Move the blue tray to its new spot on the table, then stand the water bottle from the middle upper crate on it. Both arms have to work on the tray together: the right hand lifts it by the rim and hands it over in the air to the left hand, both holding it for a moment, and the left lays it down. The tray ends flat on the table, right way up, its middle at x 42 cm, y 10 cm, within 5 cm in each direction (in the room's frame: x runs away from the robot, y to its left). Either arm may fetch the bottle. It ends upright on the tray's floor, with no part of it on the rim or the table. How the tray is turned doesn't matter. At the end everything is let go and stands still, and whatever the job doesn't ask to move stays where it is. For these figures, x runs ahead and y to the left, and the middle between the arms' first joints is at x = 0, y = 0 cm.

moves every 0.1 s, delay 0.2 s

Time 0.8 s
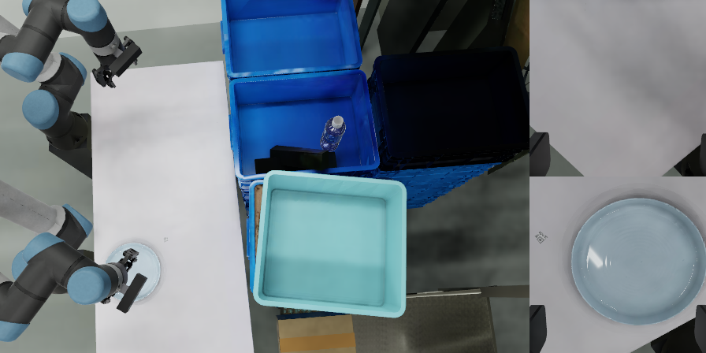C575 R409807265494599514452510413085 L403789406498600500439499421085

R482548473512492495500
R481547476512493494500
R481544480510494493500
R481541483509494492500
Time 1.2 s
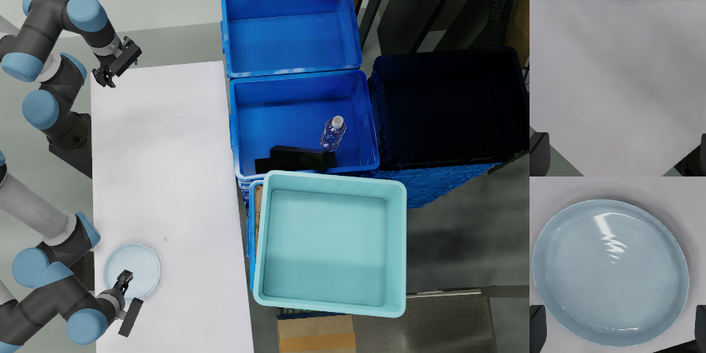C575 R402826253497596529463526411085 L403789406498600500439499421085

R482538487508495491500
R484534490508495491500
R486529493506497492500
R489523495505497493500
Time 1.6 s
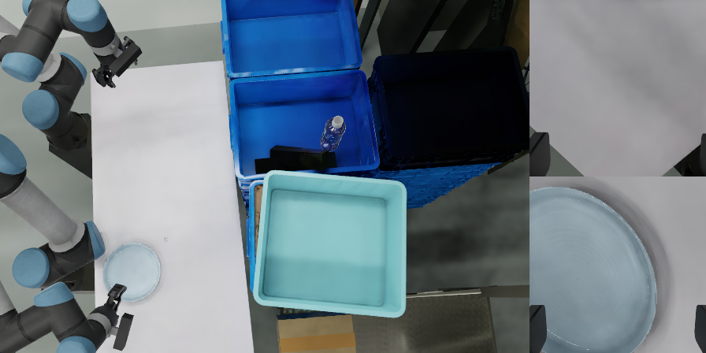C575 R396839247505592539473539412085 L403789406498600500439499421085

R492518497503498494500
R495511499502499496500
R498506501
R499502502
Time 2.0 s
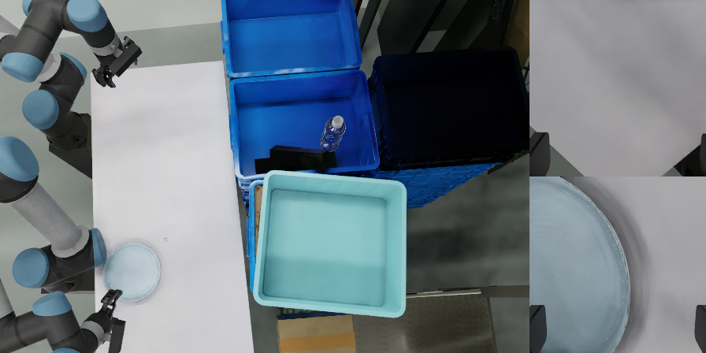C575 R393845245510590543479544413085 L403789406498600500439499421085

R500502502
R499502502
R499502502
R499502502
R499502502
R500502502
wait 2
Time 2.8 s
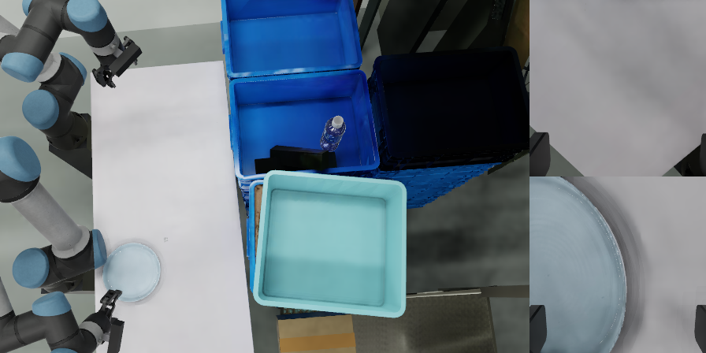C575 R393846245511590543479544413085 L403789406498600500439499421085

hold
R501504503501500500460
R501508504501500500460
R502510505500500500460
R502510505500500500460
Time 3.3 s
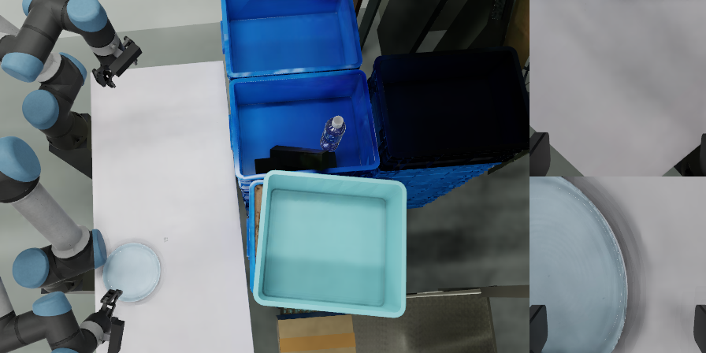C575 R393847246511589544479545413077 L403789406498600500439499421085

R503510506500500500468
R502511506500500500480
R502511506500500500493
R501511505
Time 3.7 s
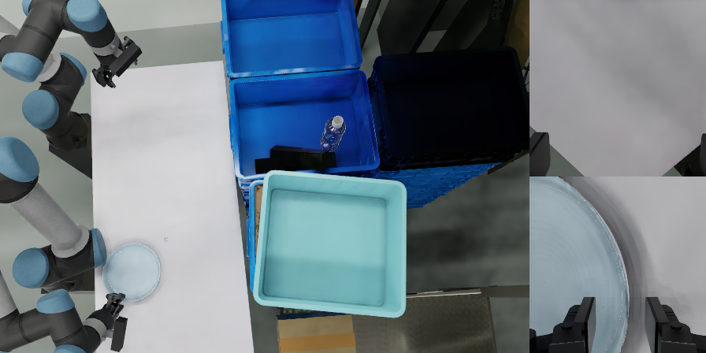C575 R394851248511589544479545413024 L403789406498600500439499421085

R501507503
R501505503
R501505503
R501505503500500500477
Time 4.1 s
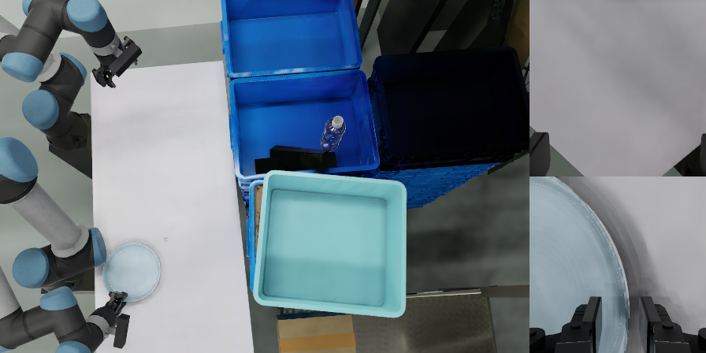C575 R394854249511589544479545413023 L403789406498600500439499421085

R501503502500500500477
R501501501500500500478
R500501501500500500492
R500501500500500500492
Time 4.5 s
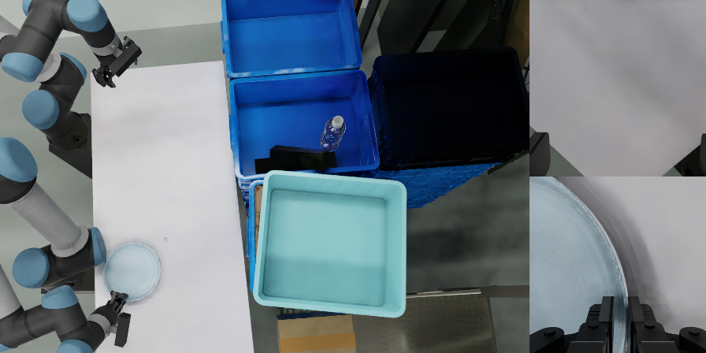C575 R394855250511589544479545413008 L403789406498600500439499421085

R500500500500500500492
R500495500
R500490500
R500487500
R500486500
R500486499
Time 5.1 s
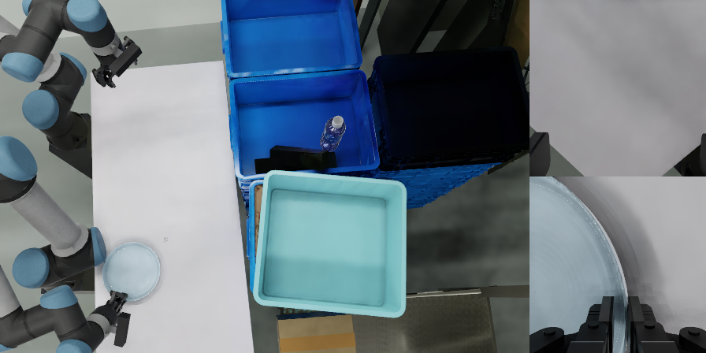C575 R394853250511589544479545413008 L403789406498600500439499421085

R500485499
R500490500
R500495500
hold
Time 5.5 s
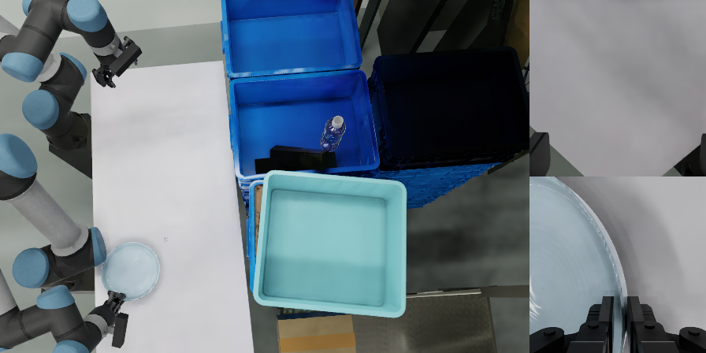C575 R394848250511589544479545413008 L403789406498600500439499421085

hold
R502499501
R507499503499499501492
R514498508
R522497512497499502492
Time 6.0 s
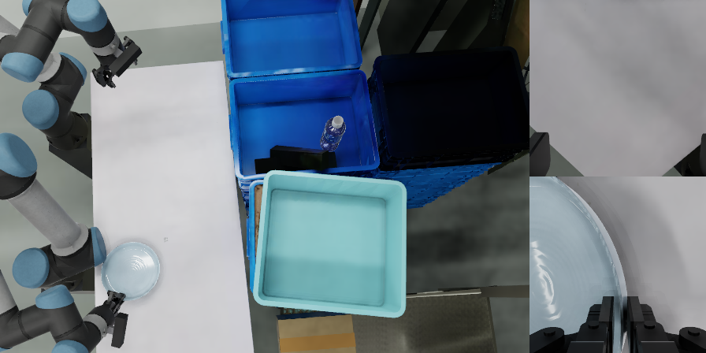C575 R395848250511589544479545413008 L403789406498600500439499421085

R529496518497499502492
R535495525496498502492
R540494534497498501492
R543493543496498500492
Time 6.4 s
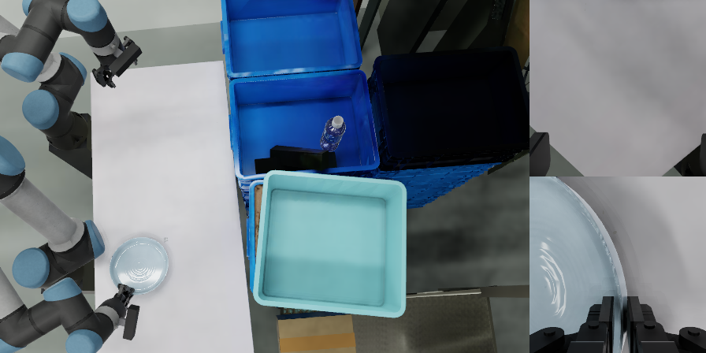C575 R404847257508591541479541411008 L403789406498600500439499421085

R544493553497498499492
R543492563497497499492
R540491573499497499492
R535490581500497499492
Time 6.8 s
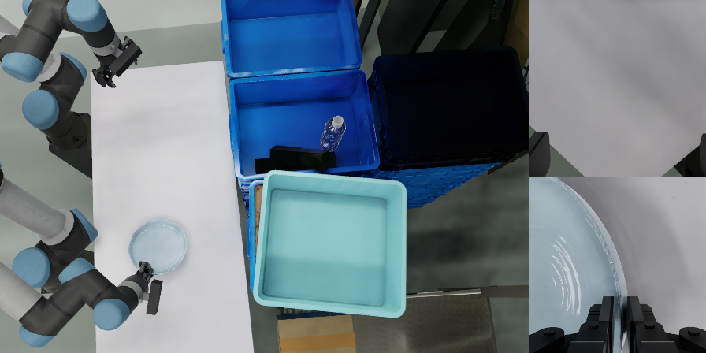C575 R419845275507593537482538409008 L403789406498600500439499421085

R527490587501497498492
R519490591502497498492
R510490591503497498492
R502491589504497499492
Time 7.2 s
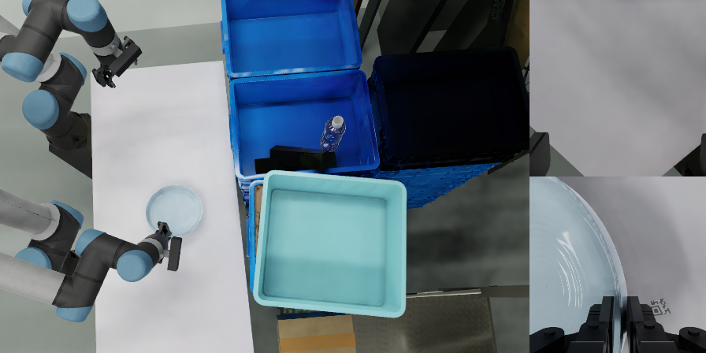C575 R429842301507592538485538409008 L403789406498600500439499421085

R496491582504497500492
R491492573504497500492
R490493560503497500492
R490495546503498500492
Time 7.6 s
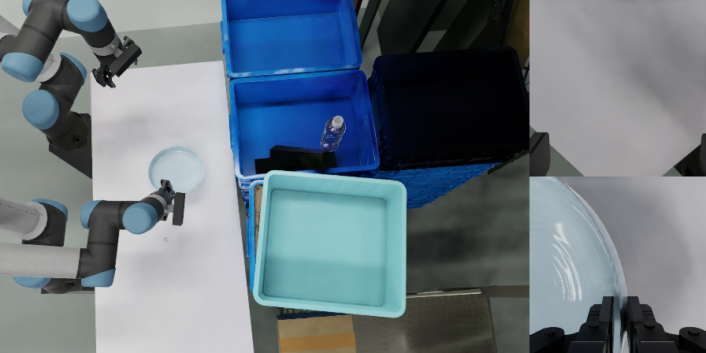C575 R429839336505590543490543410008 L403789406498600500439499421085

R494496528
R497498513
R500498503
hold
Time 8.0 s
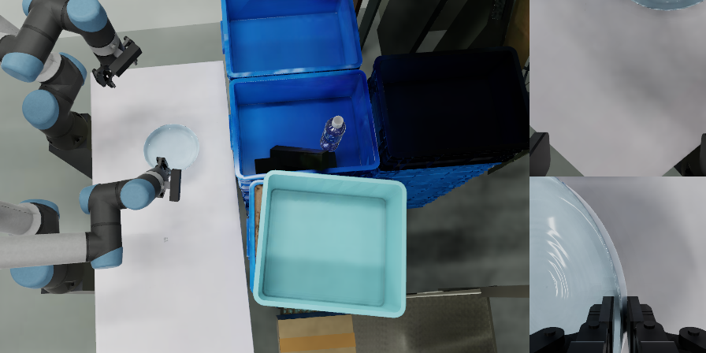C575 R426838348504589545491545411008 L403789406498600500439499421085

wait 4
L505506497498498501500
L517520489494492502500
L533541479488484504500
L546559473482477506500
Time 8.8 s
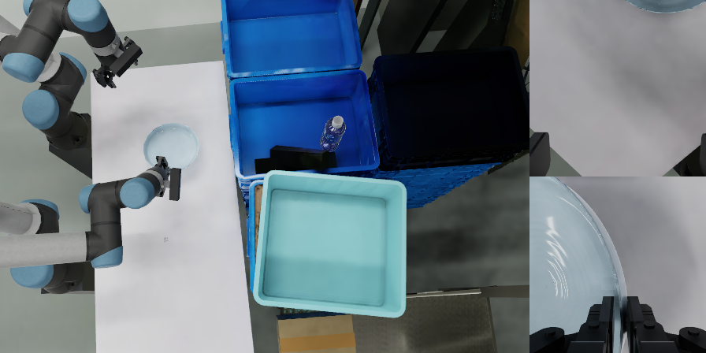C575 R426838348505589545491545411008 L404790405497600498441497420085

L551570474479473508500
L549572480478472508500
L542567487479474508500
L531554493483479506500
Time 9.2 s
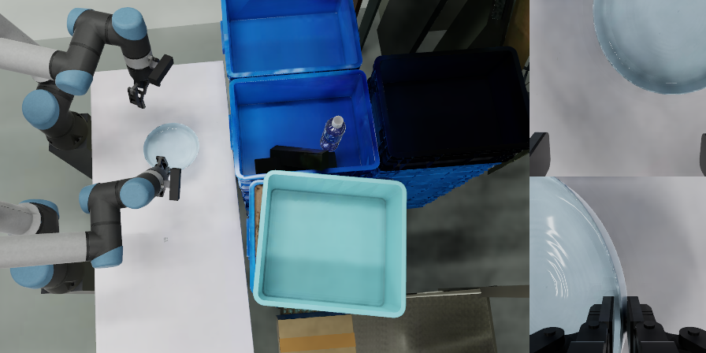C575 R426838348505589545491545411008 L420811396494597475466475409085

L519535497488486505500
L507516499495494502500
L502504500
hold
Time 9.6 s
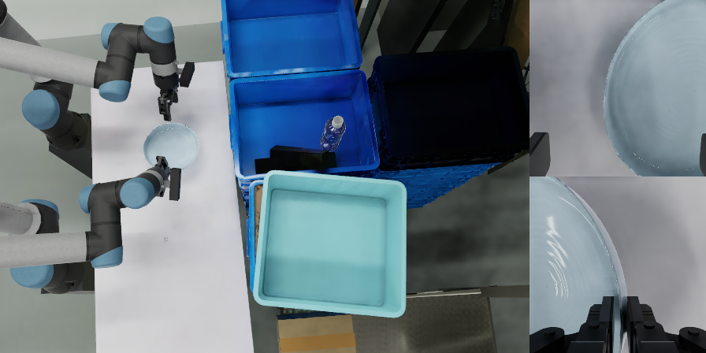C575 R426838348505589545491545411008 L430829393495589455491454411085

hold
hold
L501505499498500500460
L501510498497500500460
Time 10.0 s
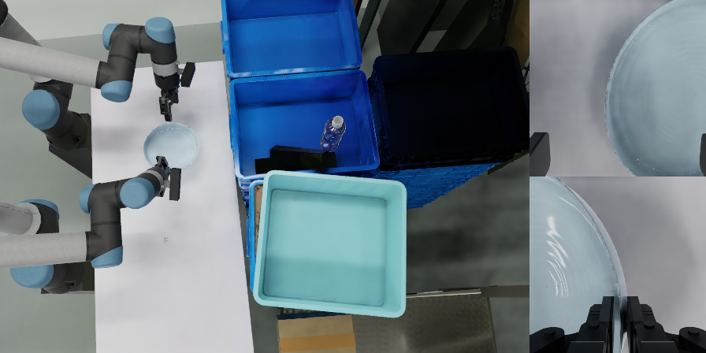C575 R426838348505589545491545411008 L430829393495589455491455411085

L501514497496500500460
L501513497496500500463
L501513498496500500477
L501513498496500500489
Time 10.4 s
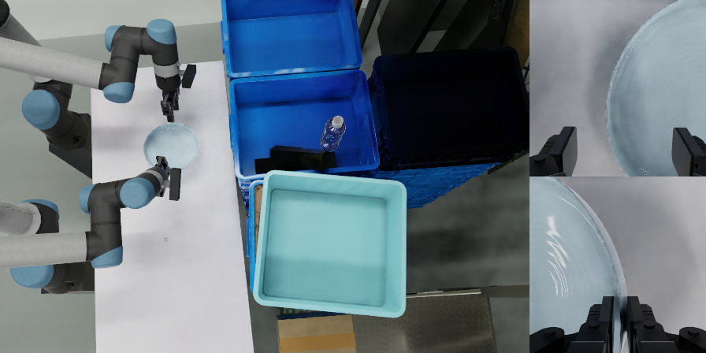C575 R426838348505589545491545411008 L431833392495587451491451413043

L501510499
L501509498497500500500
L501508498
L500510498497500500500
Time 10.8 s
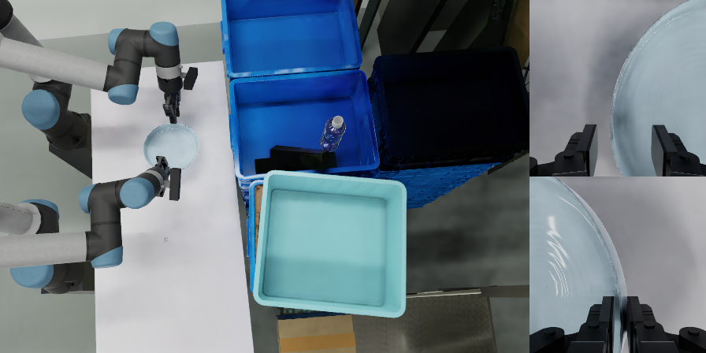C575 R426838348505589545491545411008 L431836392495585448491448415032

L500509498
L500508498498500500500
L500507498
L500507498498500500500
